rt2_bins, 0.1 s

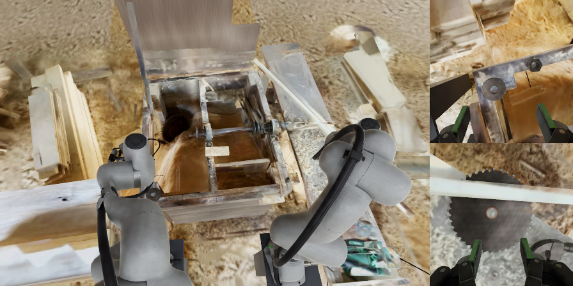R 428 -715 105, 10 -26 -96, -81 -59 7, 57. L 336 341 216, 5 26 -96, 99 -17 1, 90. Camera -89 15 1230, 49 -3 -87, -7 -100 -1

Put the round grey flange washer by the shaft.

0 129 124 124 128 128 124 92 127 128 125 129 128 137 2
